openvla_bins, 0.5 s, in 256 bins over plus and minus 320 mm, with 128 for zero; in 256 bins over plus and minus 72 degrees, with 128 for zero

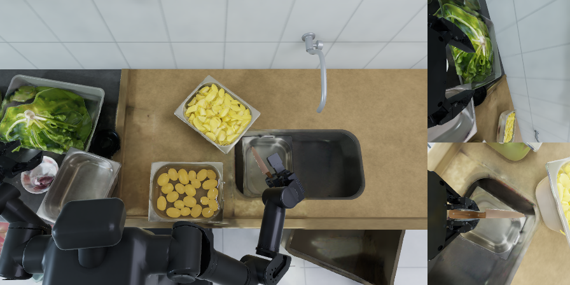R 270 168 1331, -11 4 99, 87 -47 12, 23. L -737 11 1170, 32 -58 75, 91 40 -8, 103. Camera 1548, 0 -26 -96

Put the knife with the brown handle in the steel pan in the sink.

130 128 156 129 132 142 30 128 128 128 128 128 128 255
